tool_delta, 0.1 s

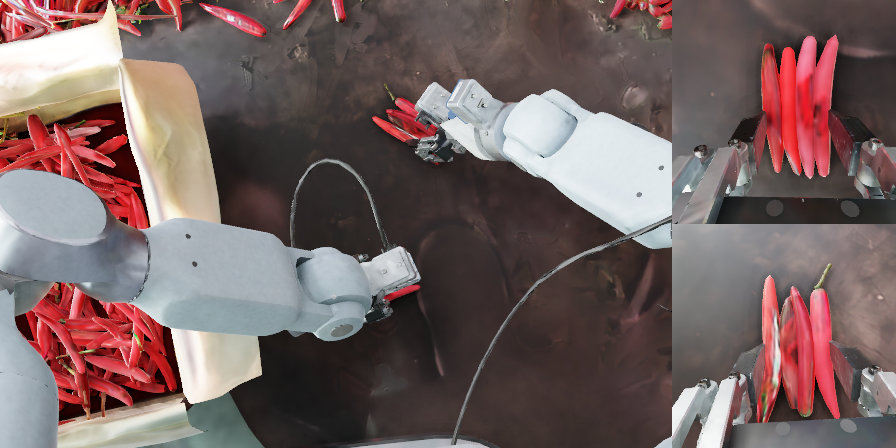R 124 1230 338, -43 87 26, 52 0 85, 52. L 62 1230 96, 24 97 11, 41 0 -91, 47. Camera 1242, 0 99 15, 100 0 0

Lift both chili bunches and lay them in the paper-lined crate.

R502500496500500500495 L502500491500500500494
